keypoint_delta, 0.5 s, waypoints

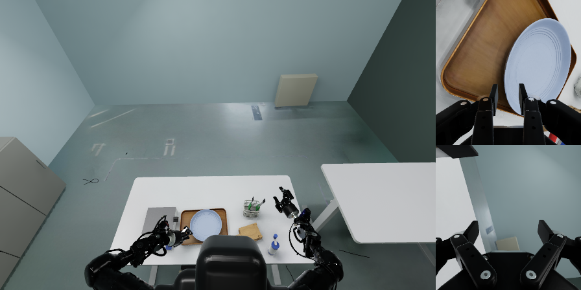R 347 1050 606, -33 9 94, 25 -95 18, 88. L -188 1167 394, 45 81 38, 62 -59 52, 30. Camera 1239, -1 72 69, 100 2 0

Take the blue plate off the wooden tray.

L506507498495506497499500501
